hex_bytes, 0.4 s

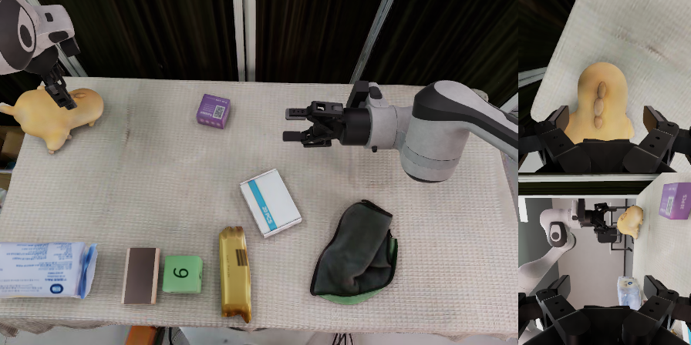R 65 675 363, -100 1 2, 1 100 -1, 85. L -414 721 473, 0 100 0, 45 0 -89, 85. Camera 843, 1 93 36, 100 -1 0

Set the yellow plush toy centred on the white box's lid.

7FF7FA8008008008000047F27D18A3800800800017
